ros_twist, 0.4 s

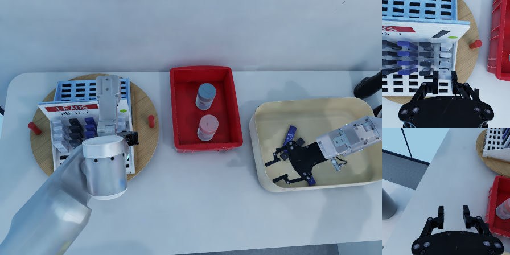R 456 -56 192, -26 79 -55, 93 36 8, 31. L 547 292 171, 51 4 -86, 10 -100 1, 19. Camera 300 203 868, 35 -10 -93, -3 -99 10

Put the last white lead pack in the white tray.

right_twist: {linear: {x: 0.000, y: 0.000, z: 0.000}, angular: {x: 0.00, y: 0.00, z: 0.00}}
right_gripper: {position: 0.031}
left_twist: {linear: {x: 0.001, y: 0.000, z: -0.019}, angular: {x: 0.00, y: 0.00, z: 0.00}}
left_gripper: {position: 0.007}
